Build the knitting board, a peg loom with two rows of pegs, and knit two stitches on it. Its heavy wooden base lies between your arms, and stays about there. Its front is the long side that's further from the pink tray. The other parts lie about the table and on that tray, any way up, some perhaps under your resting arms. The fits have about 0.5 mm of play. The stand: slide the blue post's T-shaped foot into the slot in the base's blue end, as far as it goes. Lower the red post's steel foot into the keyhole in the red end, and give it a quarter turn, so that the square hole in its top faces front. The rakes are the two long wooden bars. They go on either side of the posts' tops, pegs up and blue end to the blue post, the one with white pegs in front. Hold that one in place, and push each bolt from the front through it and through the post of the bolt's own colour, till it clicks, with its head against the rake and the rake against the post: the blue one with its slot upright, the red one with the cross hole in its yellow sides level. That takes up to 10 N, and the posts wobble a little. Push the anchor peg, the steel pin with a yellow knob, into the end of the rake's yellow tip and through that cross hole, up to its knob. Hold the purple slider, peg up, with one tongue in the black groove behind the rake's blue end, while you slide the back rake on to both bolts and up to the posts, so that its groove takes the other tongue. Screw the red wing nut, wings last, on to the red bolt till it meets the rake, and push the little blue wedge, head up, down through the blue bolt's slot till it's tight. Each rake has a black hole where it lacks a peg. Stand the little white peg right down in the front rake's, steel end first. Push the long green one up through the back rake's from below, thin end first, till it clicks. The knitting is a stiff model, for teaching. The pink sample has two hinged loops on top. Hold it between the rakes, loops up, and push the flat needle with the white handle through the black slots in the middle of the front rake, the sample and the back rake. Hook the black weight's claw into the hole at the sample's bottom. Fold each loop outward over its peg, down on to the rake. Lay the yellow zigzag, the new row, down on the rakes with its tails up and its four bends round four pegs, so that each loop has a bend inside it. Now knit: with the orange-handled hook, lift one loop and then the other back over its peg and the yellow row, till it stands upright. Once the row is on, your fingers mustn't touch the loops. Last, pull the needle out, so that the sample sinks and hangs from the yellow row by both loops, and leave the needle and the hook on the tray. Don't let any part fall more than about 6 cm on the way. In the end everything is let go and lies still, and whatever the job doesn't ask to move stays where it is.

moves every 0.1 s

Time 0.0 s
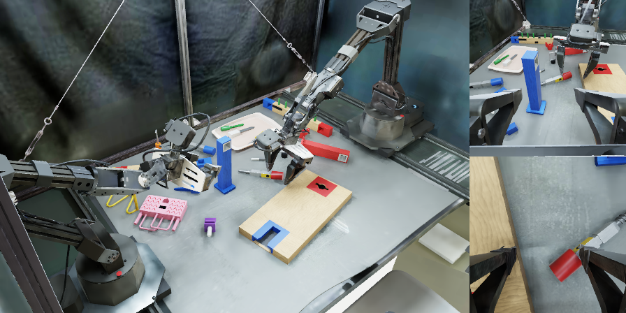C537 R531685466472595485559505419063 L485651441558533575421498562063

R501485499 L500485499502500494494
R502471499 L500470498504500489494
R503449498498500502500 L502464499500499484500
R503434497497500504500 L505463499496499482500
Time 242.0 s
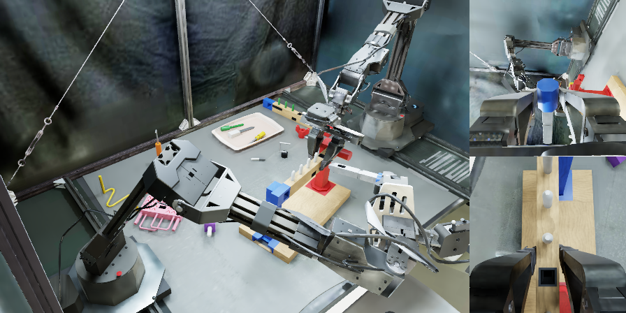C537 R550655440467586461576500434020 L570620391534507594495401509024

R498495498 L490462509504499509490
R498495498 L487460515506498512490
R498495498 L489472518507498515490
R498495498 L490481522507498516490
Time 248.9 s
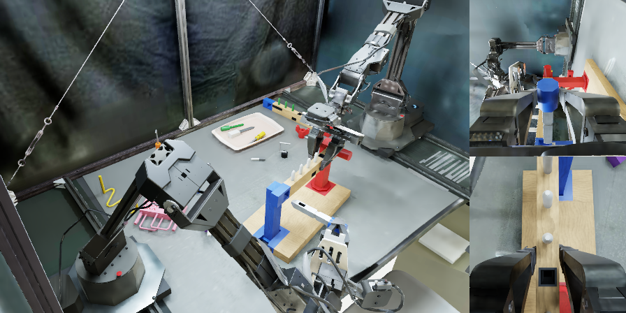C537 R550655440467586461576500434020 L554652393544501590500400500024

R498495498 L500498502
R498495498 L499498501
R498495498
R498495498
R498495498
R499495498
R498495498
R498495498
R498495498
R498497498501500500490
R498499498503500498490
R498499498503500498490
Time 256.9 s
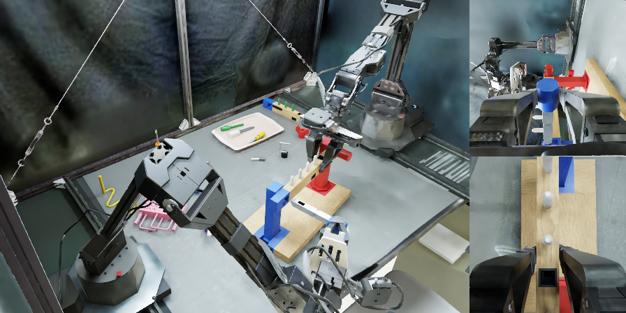C537 R550657440472590467576500434020 L554652393543500590500400500024

hold
hold
hold
hold
hold
hold
R501502501
hold
hold
R500500501
R500499501
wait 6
R501499501 L500503502
R502499502 L498504504501501499490
R502499503 L498506505
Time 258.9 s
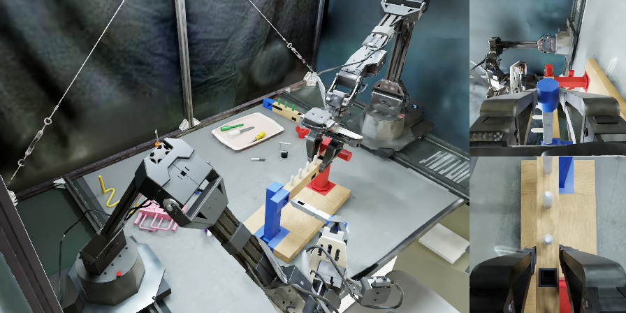C537 R550657440471590467576500435020 L553652394544500590499400500024

R502499502 L498508505502502500490
R502499502 L498507503
R502498502 L499506501
R502499502 L500505500
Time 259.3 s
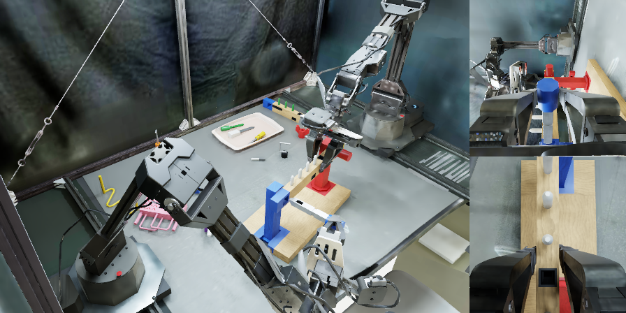C537 R550657440471590467576500435020 L553652395545498589498400499024

R502499502 L500505500
R502499502 L500506500
R502499502 L500506500
R502499502 L500505500
R502499502 L500505500
R502499502 L499505501
R502499502 L500505500
R502499502 L500506500
R502499502 L499506501
R501499503 L500505500
R502499502 L498507501
R502499502 L496508503
R502499502 L496507503
R502499502 L498506502
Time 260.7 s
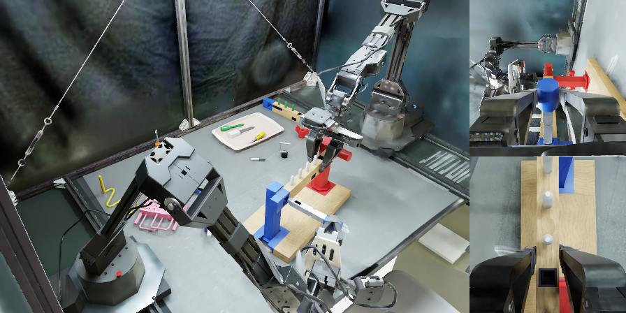C537 R550657440471590466576500435020 L552653395545498589498400499024

R502499502 L499504501
R502499502 L499504501
R502499502 L499504501
R502499502 L500504500
R502499502 L500504500
R502499502 L500503500
R502499502 L499504501
R502499502 L499503501
R501499503 L500503500
R502499502 L500503500
R502499502 L500503500
R502499502 L500503500
R502499502 L497503503
R502499502 L495503506501499501490
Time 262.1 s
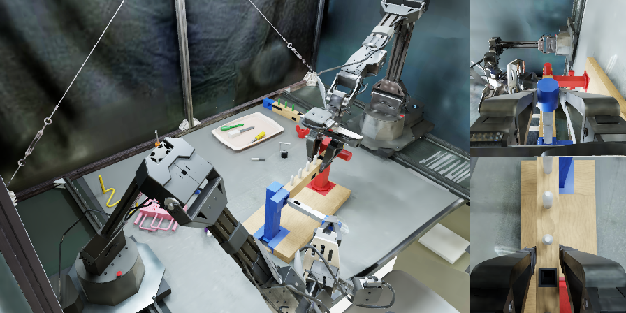C537 R550657440471590466576500435020 L552654396545498589499400499024

R502499502 L495501508
R502499502 L495500507
R502499502 L494499506
R502499502 L493498508
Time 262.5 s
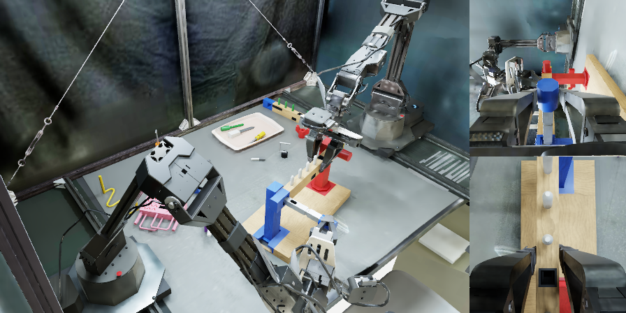C537 R550657440471590466576500435020 L550655397545498589500400498024

R502499502 L494498508
R502499502 L496497506
R502499502 L497498506
R502499502 L497498505
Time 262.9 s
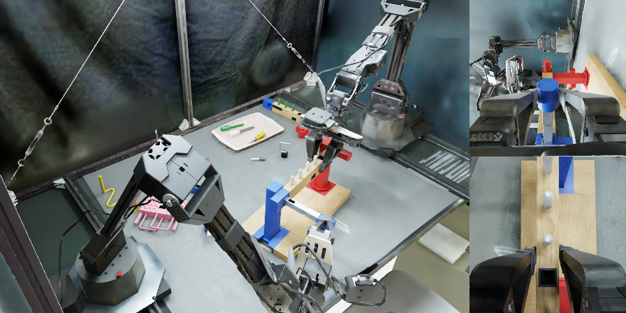C537 R550657440471590467576500435020 L549655397545498589499400498024

R502499502 L498498505
R502499502 L498498505
R502499502 L498499505
R502499502 L498498505
R502499502 L498498505
R502499502 L498498505
R502499502 L498498505
R502499502 L498498505
R502499502 L498499505
R502499502 L498499505
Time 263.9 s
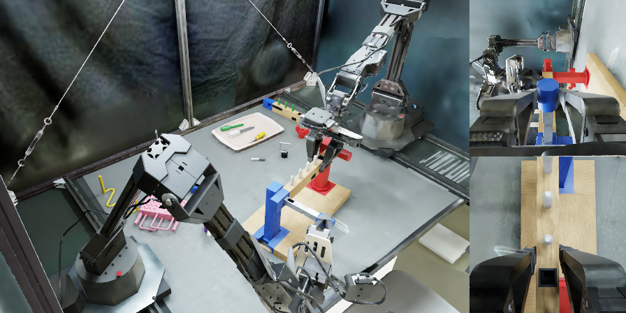C537 R550657440471590466576500435020 L549654398545498589499400498024

R502498502 L499499503
R502498502 L499499503
R502499502 L499500503
R502499502 L500500502
R502499502 L500499502
R502499503 L500499502
R501498502 L499500503
R502500502 L500500502
R502499502 L500499502
R502499502 L500500502
R502499502 L497500504
R502499502 L495499506
R502499502 L495500506
R502500502 L495500505
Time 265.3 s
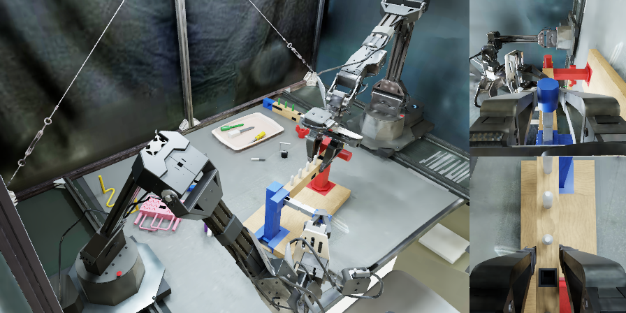C537 R550657440471590467576500434020 L547654400544498590499400498024

R502498502 L495501502
R501499503 L496500501
R501499503 L496501502
R502499502 L497501501
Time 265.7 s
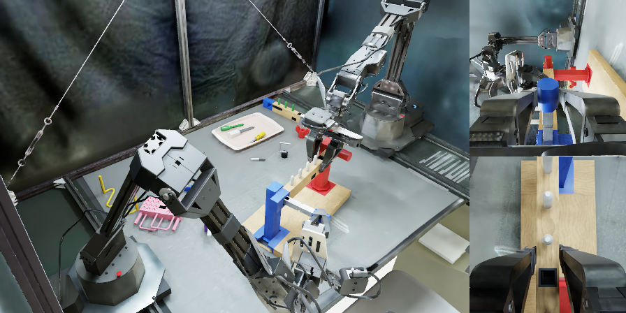C537 R550657440471590467576500434020 L547654400545498589499400498024

R502499502 L497501501
R502499502 L497501501
R502499502 L498501501
R502499502 L498501501
R502500502 L498501501
R502499502 L498501501
R502499502 L497500501
